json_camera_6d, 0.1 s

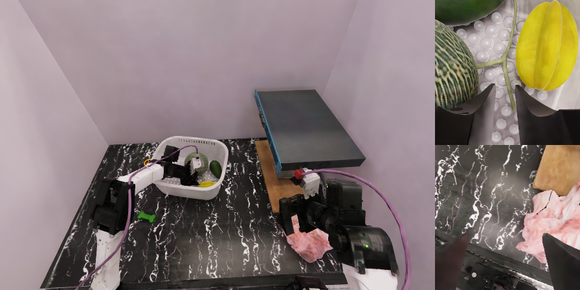R 221 205 600, -31 -2 95, 92 -25 29, 86. L -99 170 963, 77 27 58, 20 75 -63, 22. Camera 856, -3 -69 -73
{"right": {"position": [0.221, 0.205, 0.600], "rotation": [-0.232, -0.968, -0.098, 0.922, -0.251, 0.295], "gripper": 0.086}, "left": {"position": [-0.099, 0.170, 0.963], "rotation": [0.607, -0.596, -0.525, 0.200, 0.754, -0.625], "gripper": 0.022}}

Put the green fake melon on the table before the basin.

{"right": {"position": [0.221, 0.205, 0.600], "rotation": [-0.232, -0.968, -0.098, 0.922, -0.251, 0.295], "gripper": 0.086}, "left": {"position": [-0.102, 0.189, 0.976], "rotation": [0.625, -0.616, -0.479, 0.226, 0.730, -0.645], "gripper": 0.021}}
